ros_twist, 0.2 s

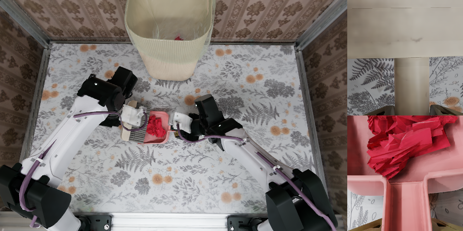R 344 -27 43, 7 67 -74, 99 -13 -2, 25. L 378 204 105, 5 28 -96, -99 12 -1, 20. Camera 214 -14 750, 25 0 -97, 1 -100 0

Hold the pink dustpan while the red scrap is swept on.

right_twist: {linear: {x: 0.001, y: 0.002, z: 0.001}, angular: {x: -0.02, y: 0.00, z: 0.00}}
right_gripper: {position: 0.000}
left_twist: {linear: {x: -0.002, y: 0.014, z: 0.010}, angular: {x: -0.01, y: -0.02, z: 0.00}}
left_gripper: {position: 0.000}
